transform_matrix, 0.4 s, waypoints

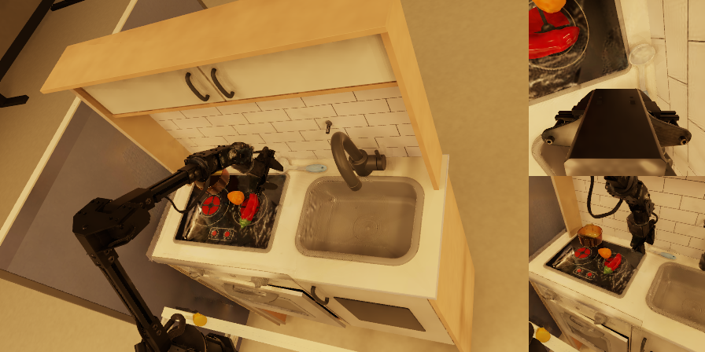R 384 -27 136, 27 -5 -96, 94 -20 27, 30. Camera 8 -497 813, 41 54 -74, 28 -84 -46
matrix: 0.206 0.940 0.270 0.384 0.978 -0.200 -0.051 -0.027 0.007 0.275 -0.961 0.136; gripper: 0.030

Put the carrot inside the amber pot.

matrix: 0.221 0.975 0.003 0.352 0.975 -0.221 -0.006 0.092 -0.005 0.004 -1.000 0.128; gripper: 0.047
